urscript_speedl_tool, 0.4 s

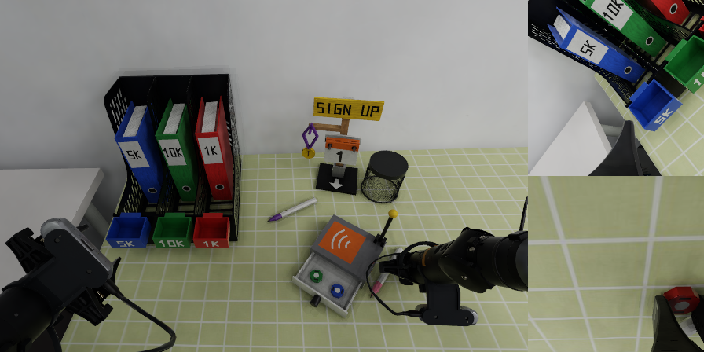R 257 578 252, 1 94 34, -100 -1 5, 23. L -263 381 211, 1 54 84, 59 68 -44, 59. Camera 591, -3 74 67, 100 5 0

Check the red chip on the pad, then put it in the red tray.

speedl(in_tool([-0.043, 0.029, -0.119, 0.11, 0.03, 0.19]), a=5) # right
rq_move(216) # right
speedl(in_tool([0.000, 0.000, 0.000, 0.00, 0.00, 0.00]), a=5) # left
rq_move(104) # left
